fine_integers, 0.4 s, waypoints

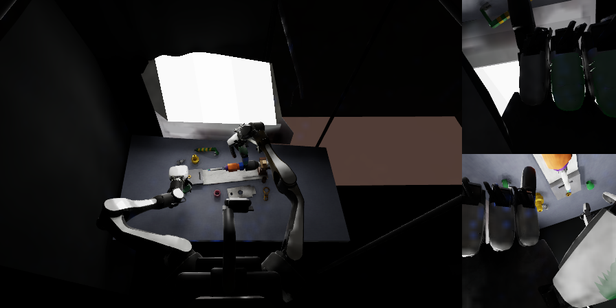R 518 -35 165, -67 16 -72, -70 -46 55, 92, tips 25 134 70, 27 15 79, 19 75 5, 35 73 -7, 50 72 -24. L 409 239 95, 27 -57 -77, 93 35 7, 42, tips 38 -112 67, 38 -45 70, 19 -76 8, 34 -74 -5, 46 -74 -24. Camera -182 24 1294, 54 -1 -84, 0 -100 1
51769,-3540,16548,22673,-14774,-10197,9199,2452,13365,7038,2743,1453,7853,1921,7532,490,3522,7302,-725,4970,7208,-2405,40875,23901,9491,14553,20400,-4355,4193,3779,-11218,6683,3839,-4473,7013,1912,-7591,804,3405,-7353,-539,4590,-7375,-2403

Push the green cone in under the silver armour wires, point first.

51786,-3559,16544,22667,-14783,-10195,9468,2455,13300,7054,2746,1464,7853,1921,7532,490,3527,7303,-719,4969,7208,-2406,39039,27642,4382,14179,22024,-4114,4053,3779,-11214,6684,3838,-4520,7004,1911,-7591,804,3405,-7353,-539,4583,-7373,-2411
